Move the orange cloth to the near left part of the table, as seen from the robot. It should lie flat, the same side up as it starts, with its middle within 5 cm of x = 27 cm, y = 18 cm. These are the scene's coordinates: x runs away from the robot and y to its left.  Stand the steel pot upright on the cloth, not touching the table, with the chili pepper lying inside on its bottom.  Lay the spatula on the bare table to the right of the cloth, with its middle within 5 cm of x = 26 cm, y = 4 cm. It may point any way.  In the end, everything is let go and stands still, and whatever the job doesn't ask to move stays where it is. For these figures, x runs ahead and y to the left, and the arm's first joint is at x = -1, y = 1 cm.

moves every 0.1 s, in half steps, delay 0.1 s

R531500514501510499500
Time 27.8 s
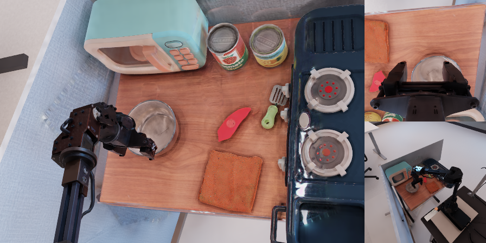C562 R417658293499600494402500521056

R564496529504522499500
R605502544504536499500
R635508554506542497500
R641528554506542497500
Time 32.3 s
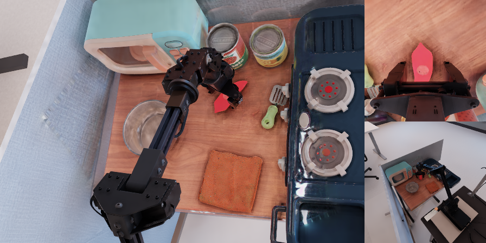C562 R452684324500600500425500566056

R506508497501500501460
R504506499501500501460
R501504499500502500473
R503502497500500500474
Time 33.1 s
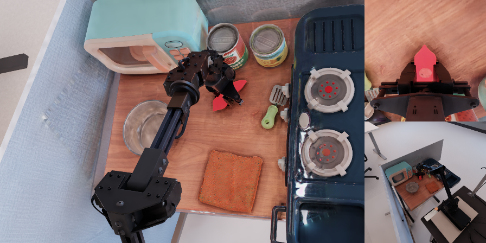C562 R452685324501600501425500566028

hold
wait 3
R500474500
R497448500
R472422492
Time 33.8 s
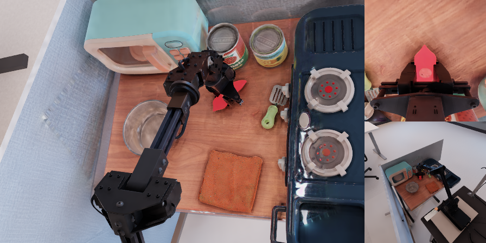C562 R452685323500600500425500566028

R445400485
R408412471
R374436463
R367462456
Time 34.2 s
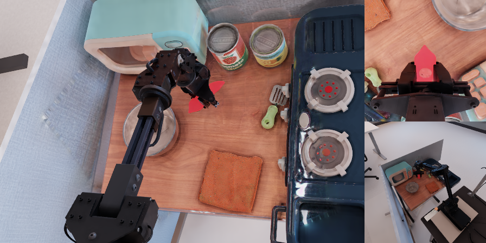C562 R441671318500600500426500567028

R369474456
R391484463
R411494474
R446504486
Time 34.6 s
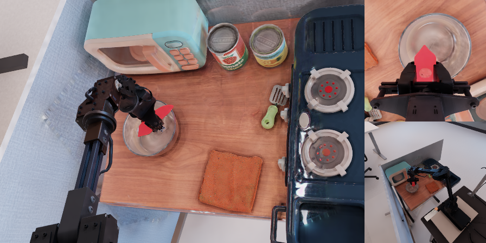C562 R418669309500600498425501566028

R473512493
R492504500
R496496501
R496492504
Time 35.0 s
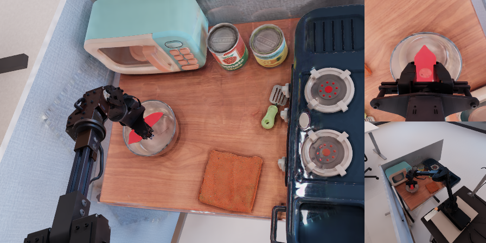C562 R413671307500600499424501565028

R496492504
R497492503
R497490503
R496494501
R497496503
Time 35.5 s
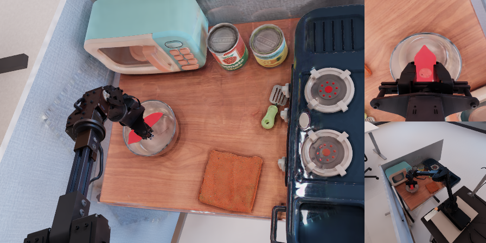C562 R413671307500600499425501566028

R500496503
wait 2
R501520499
R503542500
R503554500
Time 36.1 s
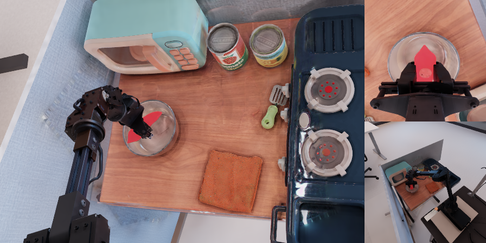C562 R412672308500600502425499566028

R504564496
R503554494
R501538496
R501522499497500500515
